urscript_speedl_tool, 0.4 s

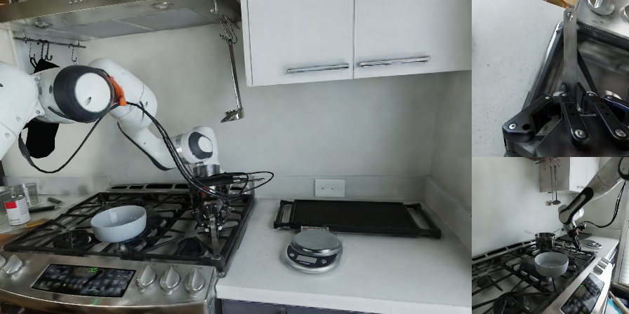R -103 460 886, 6 91 -41, -99 1 -12, 17. Camera 545, -2 23 97, 100 8 0

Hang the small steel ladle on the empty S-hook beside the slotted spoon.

speedl(in_tool([0.051, 0.015, -0.164, 0.41, 0.24, -0.25]), a=5)
rq_move(255)
